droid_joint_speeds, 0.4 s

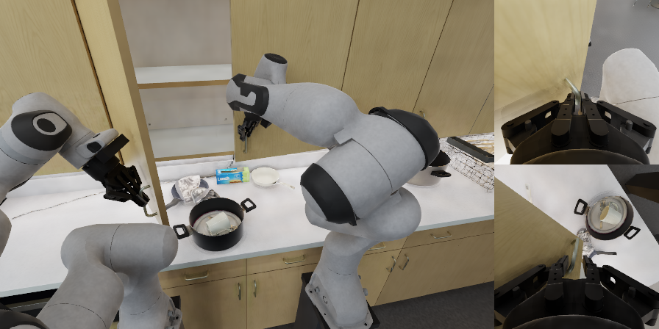R joints -25 -47 43 -141 43 124 87, 422 -79 466, 39 19 -90, -66 74 -13, 28. L joints -9 -80 28 -160 -8 73 53, 124 265 446, -17 -57 -80, -96 28 1, 8. Camera -451 86 889, 83 -16 -53, -19 -98 0

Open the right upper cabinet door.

[0.00, -0.01, -0.01, -0.01, 0.00, 0.01, -0.01, 0.62, 0.00, 0.00, 0.00, 0.00, 0.00, 0.00, 0.00, 1.00]
